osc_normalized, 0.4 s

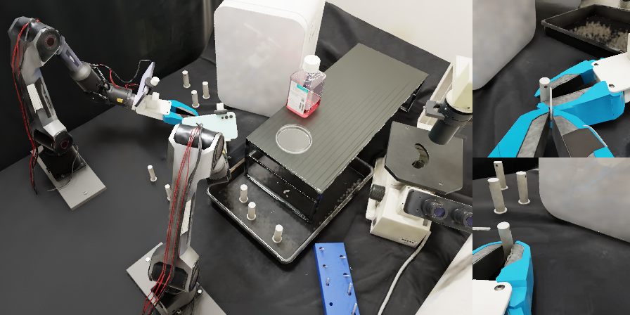R 422 79 18, 61 70 -37, 75 -66 -1, 11. L 380 110 60, 63 -67 -39, -72 -69 2, 1. Camera -108 -562 904, 44 44 -79, 71 -71 0

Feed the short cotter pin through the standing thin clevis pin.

[0.000, 0.000, 0.000, 0.000, 0.000, 0.000, 1.00, 0.029, -0.003, -0.001, 0.000, 0.000, 0.000, 1.00]
